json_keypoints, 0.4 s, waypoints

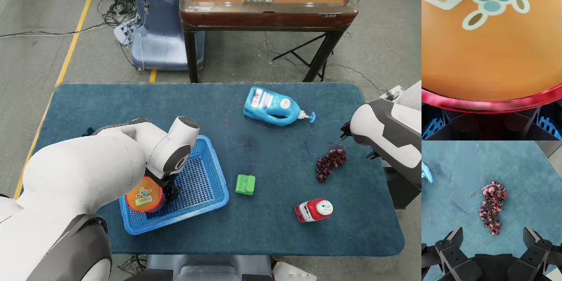R 531 -468 185, 0 0 -100, -65 -76 0, 85. L 376 187 28, -54 39 -74, 60 80 -2, 78. Camera 253 -31 859, 38 3 -92, 5 -100 -2
{"right": {"points": [531.4, -467.9, 305.0, 565.7, -428.5, 184.8, 496.9, -507.9, 185.1]}, "left": {"points": [441.1, 139.5, 116.6, 405.1, 225.9, 27.0, 346.3, 147.7, 28.6]}}

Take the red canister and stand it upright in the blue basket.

{"right": {"points": [531.7, -468.4, 305.0, 565.7, -428.6, 184.9, 496.9, -507.8, 185.0]}, "left": {"points": [448.5, 136.3, 112.4, 404.3, 205.8, 20.4, 369.1, 159.3, 20.7]}}
